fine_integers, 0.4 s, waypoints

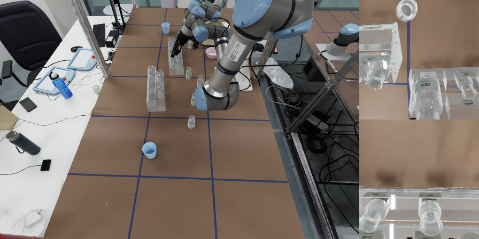R 408 -207 154, 34 2 -94, -8 100 -1, 51. L 448 42 249, 50 0 -86, -1 100 0, 36. Camera 367 1110 1000, 2 -58 -82, -100 -3 -1
40834,-20683,15375,-1161,27924,117,5107,44820,4160,24932,-97,26153,-34,3611

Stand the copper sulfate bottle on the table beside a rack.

41028,-20477,14975,-1136,27923,126,5131,43335,-280,25932,130,26153,-95,3
